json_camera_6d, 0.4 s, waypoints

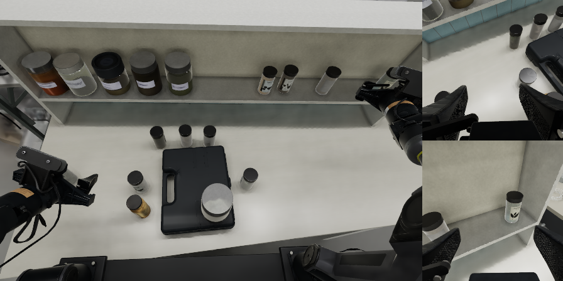R 492 -141 598, 36 -55 75, 92 35 -19, 99. L -317 80 504, 8 -22 97, 94 33 0, 71. Camera 694, 3 -51 -86
{"right": {"position": [0.492, -0.141, 0.598], "rotation": [0.159, -0.762, -0.628, 0.917, 0.349, -0.191], "gripper": 0.099}, "left": {"position": [-0.317, 0.080, 0.504], "rotation": [0.321, -0.916, -0.239, 0.944, 0.331, -0.002], "gripper": 0.071}}

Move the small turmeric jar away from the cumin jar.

{"right": {"position": [0.386, -0.091, 0.542], "rotation": [0.134, -0.787, -0.603, 0.946, 0.283, -0.159], "gripper": 0.100}, "left": {"position": [-0.249, 0.174, 0.540], "rotation": [0.644, -0.758, -0.109, 0.695, 0.638, -0.333], "gripper": 0.070}}
